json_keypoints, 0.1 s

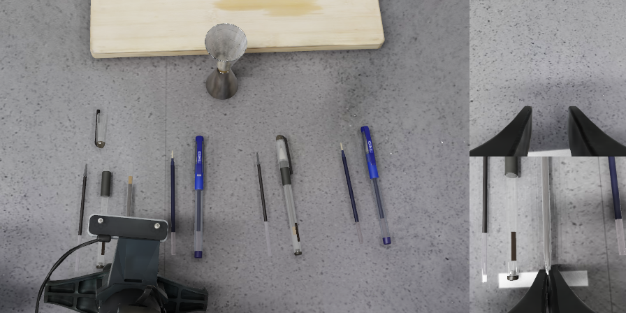R 242 87 13, 43 15 -89, -5 -98 -19, 1. L 242 264 88, 61 -5 -79, -8 -100 0, 25. Camera 154 5 718, 30 -6 -95, -2 -100 6
{"right": {"points": [190.5, 68.7, 120.1, 243.0, 96.9, 15.4, 242.0, 76.6, 11.4]}, "left": {"points": [169.1, 270.1, 183.0, 240.6, 241.3, 88.3, 244.3, 286.3, 88.2]}}

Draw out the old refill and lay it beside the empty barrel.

{"right": {"points": [192.1, 66.6, 120.5, 248.4, 95.5, 18.0, 248.3, 75.8, 14.4]}, "left": {"points": [171.2, 269.8, 183.5, 242.0, 240.5, 88.3, 245.7, 286.9, 88.1]}}
